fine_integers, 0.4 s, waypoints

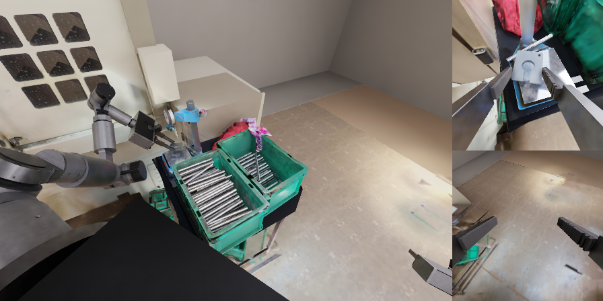R 665 -388 -30, 76 2 -65, 0 -100 -4, 92. L 547 582 92, 48 -49 -73, -70 -71 1, 46. Base. Head 33 42. Camera 132 30 644, 62 40 -67, 54 -84 0
66474,-38759,-3001,-28235,309,-13018,9200,54687,58248,9225,24810,-10142,9747,4563,0,0,0,5738,7319

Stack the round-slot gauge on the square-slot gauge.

66463,-38742,-3028,-28248,328,-12991,9200,46035,51987,9303,26478,-7303,11074,3441,-9,-16,4,5721,7318
